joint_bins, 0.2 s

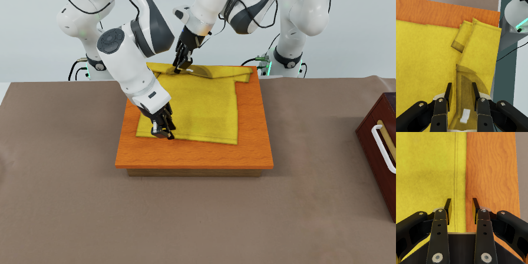R joints 59 3 -33 -123 26 135 -73, 508 -94 139, 5 33 -94, 99 -13 1, 34. L joints -76 -14 8 -145 -13 154 29, 225 -76 148, 5 -41 -91, -99 -13 0, 34. Camera 1051 -40 870, -59 3 -80, 4 100 1

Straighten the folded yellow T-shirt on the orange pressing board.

128 130 129 127 130 130 126 99 127 130 128 127 126 131 130 99
